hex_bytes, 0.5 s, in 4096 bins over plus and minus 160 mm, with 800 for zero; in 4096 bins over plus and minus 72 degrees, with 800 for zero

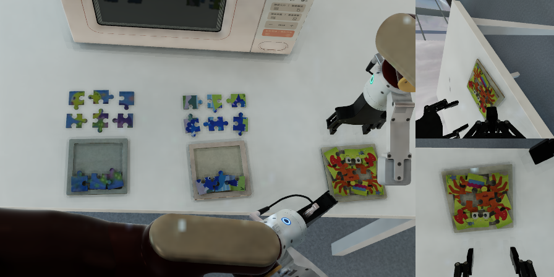R 332 837 352, 0 100 0, -100 0 -4, 57. L 285 842 211, 68 59 44, -46 80 -38, 0. Camera 892, 7 93 36, 100 -8 0

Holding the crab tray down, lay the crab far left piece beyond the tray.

9008808A582684B69C7EB83483C8E1800800800FFF
